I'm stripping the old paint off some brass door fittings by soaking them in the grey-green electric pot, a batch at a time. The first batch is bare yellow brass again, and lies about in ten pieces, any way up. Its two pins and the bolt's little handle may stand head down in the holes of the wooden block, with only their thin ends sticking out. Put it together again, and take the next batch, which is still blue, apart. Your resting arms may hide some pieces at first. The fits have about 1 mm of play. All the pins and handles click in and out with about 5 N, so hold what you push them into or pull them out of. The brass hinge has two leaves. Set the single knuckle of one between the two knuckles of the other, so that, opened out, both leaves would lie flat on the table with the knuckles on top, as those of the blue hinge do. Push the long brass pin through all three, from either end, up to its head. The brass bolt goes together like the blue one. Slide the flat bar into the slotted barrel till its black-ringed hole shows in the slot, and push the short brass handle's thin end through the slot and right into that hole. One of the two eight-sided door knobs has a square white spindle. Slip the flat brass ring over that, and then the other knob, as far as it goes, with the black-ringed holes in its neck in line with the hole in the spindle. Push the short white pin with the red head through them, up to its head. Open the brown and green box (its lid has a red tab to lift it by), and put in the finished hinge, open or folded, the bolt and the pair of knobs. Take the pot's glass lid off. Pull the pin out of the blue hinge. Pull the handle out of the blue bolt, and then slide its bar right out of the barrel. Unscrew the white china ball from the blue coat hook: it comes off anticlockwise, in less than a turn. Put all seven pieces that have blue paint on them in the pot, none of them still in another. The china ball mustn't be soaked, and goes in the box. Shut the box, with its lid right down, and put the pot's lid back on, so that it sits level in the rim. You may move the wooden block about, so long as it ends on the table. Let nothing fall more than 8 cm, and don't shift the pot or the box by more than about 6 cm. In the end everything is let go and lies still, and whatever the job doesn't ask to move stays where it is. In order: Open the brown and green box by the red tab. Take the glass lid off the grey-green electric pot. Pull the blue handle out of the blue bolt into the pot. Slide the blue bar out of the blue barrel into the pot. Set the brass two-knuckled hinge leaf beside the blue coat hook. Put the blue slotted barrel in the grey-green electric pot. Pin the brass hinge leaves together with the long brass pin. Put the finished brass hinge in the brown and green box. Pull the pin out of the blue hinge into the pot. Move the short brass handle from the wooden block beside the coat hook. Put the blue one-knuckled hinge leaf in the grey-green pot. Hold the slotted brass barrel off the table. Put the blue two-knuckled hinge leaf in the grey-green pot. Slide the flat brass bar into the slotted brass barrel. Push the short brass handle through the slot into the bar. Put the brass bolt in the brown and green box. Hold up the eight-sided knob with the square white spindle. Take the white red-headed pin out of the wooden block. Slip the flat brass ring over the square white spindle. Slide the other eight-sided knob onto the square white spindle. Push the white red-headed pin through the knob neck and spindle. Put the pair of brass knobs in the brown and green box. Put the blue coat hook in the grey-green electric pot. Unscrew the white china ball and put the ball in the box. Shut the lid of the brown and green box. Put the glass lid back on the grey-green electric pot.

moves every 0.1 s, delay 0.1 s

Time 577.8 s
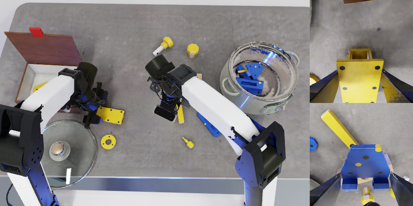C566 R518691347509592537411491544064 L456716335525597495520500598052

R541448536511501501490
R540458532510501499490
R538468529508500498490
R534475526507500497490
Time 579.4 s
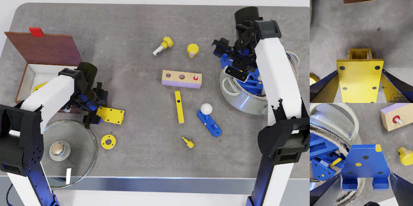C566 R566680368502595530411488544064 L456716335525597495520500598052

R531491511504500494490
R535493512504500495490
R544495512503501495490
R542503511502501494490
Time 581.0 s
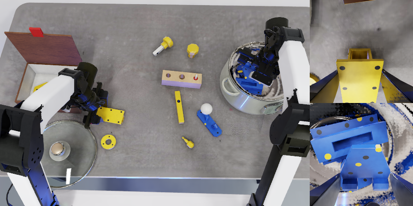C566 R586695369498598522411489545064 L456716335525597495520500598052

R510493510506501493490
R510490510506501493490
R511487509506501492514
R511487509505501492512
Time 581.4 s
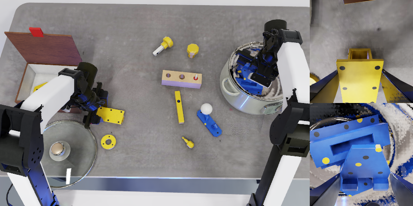C566 R586697369498598522411488545064 L456716335525597495520500598052

R511487509506501492510
R511488509505501492500
R509491507504501494500
R505495504502501496500
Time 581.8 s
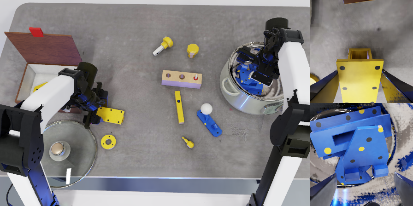C566 R587695371502597525411490545074 L456716335525597495520500598052

R502497502
R501498502
R501498501
hold
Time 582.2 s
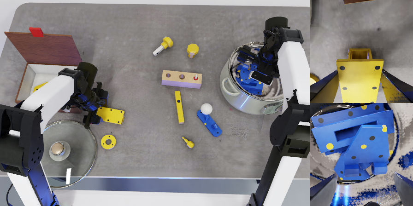C566 R588694371505596526411492545074 L456716335525597495520500598052

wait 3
R500487500
R500474500
R497469498501502501500
R493473494500505502500
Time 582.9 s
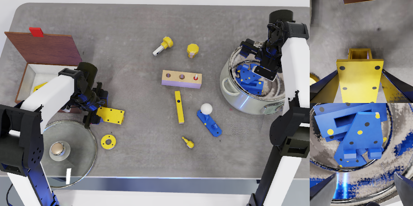C566 R588687373505595530411491545074 L456716335525597495520500598052

R485482494501510503500
R479489494501514505500
R475497494501518506490
R474501493501521507490
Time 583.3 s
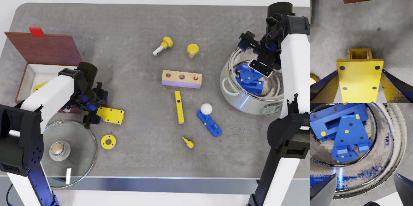C566 R583678371506595532418486556073 L456716335525597495520500598052

R473503493502522507486
R473503494502523508491
R474502493503523508487
R475503492503523508491
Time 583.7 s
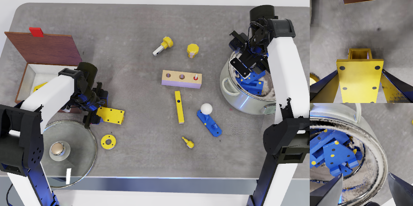C566 R574678369506595532434480572058 L456716335525597495520500598052

R475502492503522508487
R475503492503522509491
R476503491503522509490
R476503490503522509494
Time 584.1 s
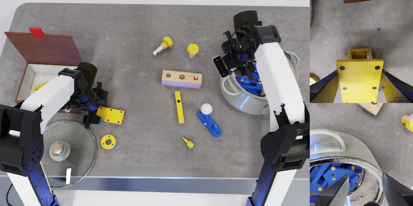C566 R563679366507594534461472587041 L456716335525597495520500598052

R476503490503522509500
R476503489503522510500
R477503488504522510500
R478503488504522510500
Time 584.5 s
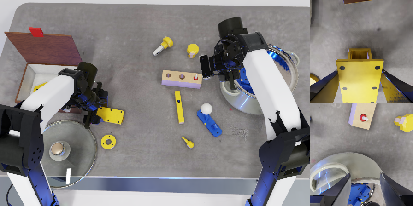C566 R555679362507593535484466593037 L456716335525597495520500598052

R478504488504522510500
R478505488503522510500
R479508487503522511500
R480511487504522511500
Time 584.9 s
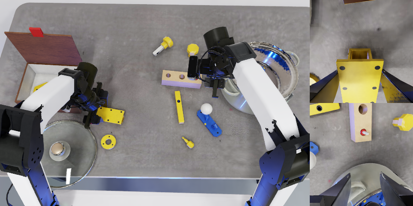C566 R547680357507593537512462592037 L456716335525597495520500598052

R481512487504521511500
R480512487504521511500
R482512486504521512500
R482513485504521512500
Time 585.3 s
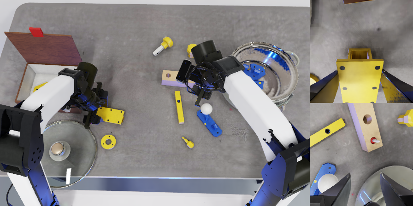C566 R540685351506592539539462584037 L456716335525597495520500598052

R484513484504521512500
R484513484505521512500
R485513483504521512500
R486512484504521513500
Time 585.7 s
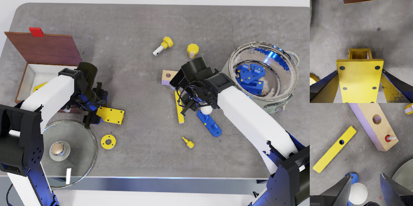C566 R534691343504591541566467567037 L456716335525597495520500598052

R488513483504521513500
R488513482504521513500
R489513482504521513500
R490512482504521513500
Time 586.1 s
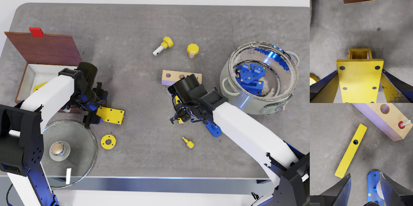C566 R530695336502590543582474550037 L456716335525597495520500598052

R492512482504521513500
R493512482504520513500
R496508490503513509500
R497508494502511508500
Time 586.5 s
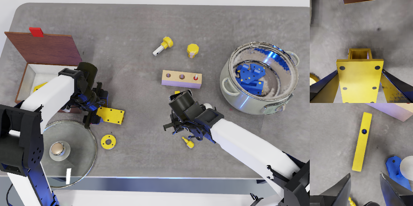C566 R527700328500589546595486528037 L456716335525597495520500598052

R498510495502511507500
R497511493502510507500
R498506497502506504500
R499505501502504503500
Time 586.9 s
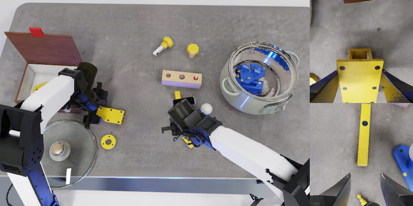C566 R526705325498588547599495515037 L456716335525597495520500598052

R500506503502503502500
R500508503502503501500
R500508504
R501509503501502501500
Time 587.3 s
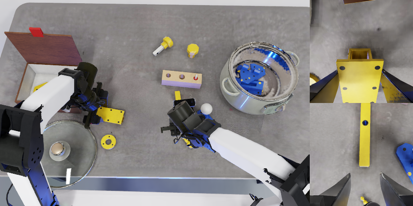C566 R526707325497588548599497511037 L456716335525597495520500598052

R501509503
R500506502
R499503502
R500502501
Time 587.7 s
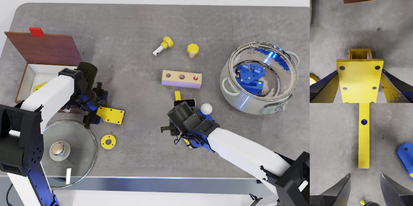C566 R526709326497587548599498510037 L456716335525597495520500598052

R500502501
hold
hold
hold
hold
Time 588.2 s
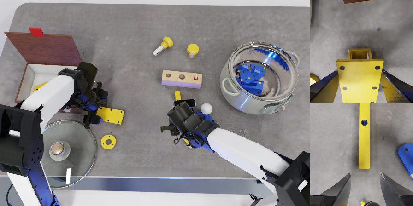C566 R526709326497587549599498510037 L456716335525597495520500598052

hold
hold
R499509505
R499516509
R499517510
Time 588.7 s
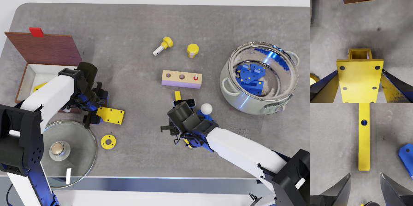C566 R526711327497587549600498509037 L456716335525597495520500598052

R498511508
R498509507
R499508505
R499508505
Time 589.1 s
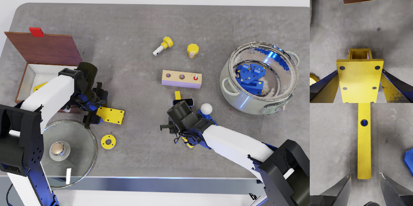C566 R526716330497587549600498509037 L456716335525597495520500598052

R499504503
R499504503
R499505504
R499506504
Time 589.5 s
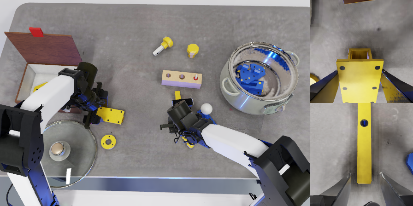C566 R526718331497587549600498509037 L456716335525597495520500598052

R499505504
R499502502
hold
R499500500501500500463
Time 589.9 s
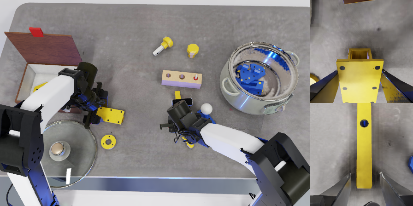C566 R526720332497587549600498509037 L456716335525597495520500598052

R499500500501500500463
R499500500500500500477
R500500500500500500481
R500500500500500500481
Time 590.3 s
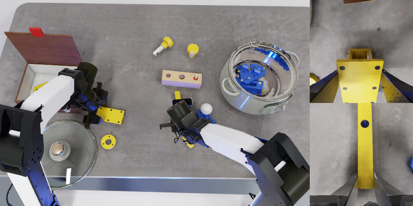C566 R526720332497587549600498509019 L456716335525597495520500598052

R500500500500500500481
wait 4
R500494500
R500487500500499499490
R497482499498495499490
R493479501499491499490
R490483500498486499490
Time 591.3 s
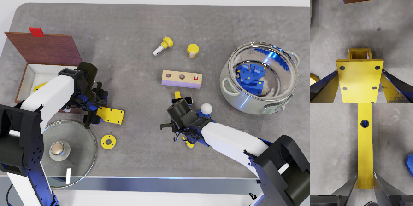C566 R526718331497588547599497511019 L456716335525597495520500598052

R490488499497483499490
R489491499496480499490
R488490500497479499490
R487490499498479500490
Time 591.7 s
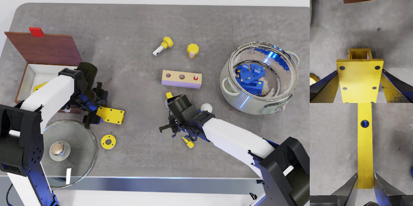C566 R523714330490591541595496531019 L456716335525597495520500598052

R487491498498478500490
R488491498498478501490
R487491498499478501490
R487496498499478502490
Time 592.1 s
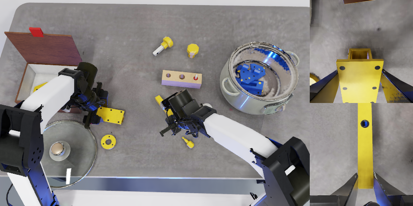C566 R518712329480593533582497557019 L456716335525597495520500598052

R486500498500478502490
R487504498500478503490
R486505498501477504490
R485505499502477505490
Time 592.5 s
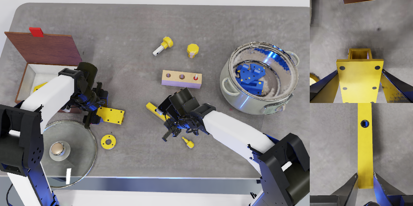C566 R515714327472593524564499577019 L456716335525597495520500598052

R484505499502477506490
R485505498502478506490
R486505498502478507490
R484503498503480507490
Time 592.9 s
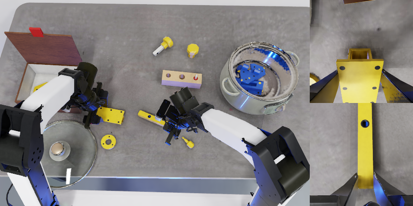C566 R512717326464592517545501590019 L456716335525597495520500598052

R484502498502484506490
R486500498501488505490
R487499499501492504490
R487498499500495503490
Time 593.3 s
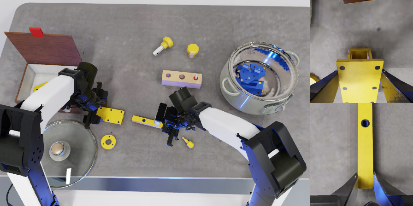C566 R507719325457589512526500597019 L456716335525597495520500598052

R487497500500496503490
R488497500500497503490
R488497500500497503490
R490497500500498503490
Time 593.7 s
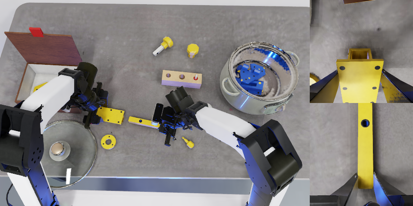C566 R504720326455589511522499597019 L456716335525597495520500598052

R493497500
R495497500
R495497500
R495496500
R496496500
R496497500
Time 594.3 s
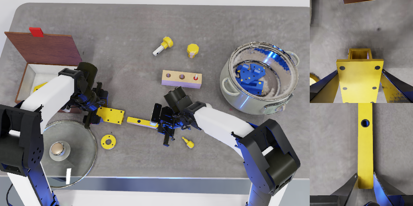C566 R503720325455589510521499598019 L456716335525597495520500598052

R497497500
R498498501
R499498501
hold
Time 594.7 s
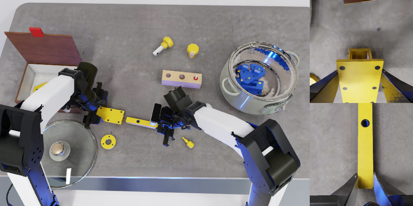C566 R503719325453588510521500598019 L456716335525597495520500598052

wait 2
R496499501499500499490
R493498502499499498490
R494500501
R497503499
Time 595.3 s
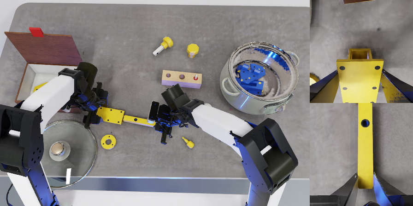C566 R500718326453588510520500598019 L456716335525597495520500598052

R497503500
R496502500
R494501501
R493501501
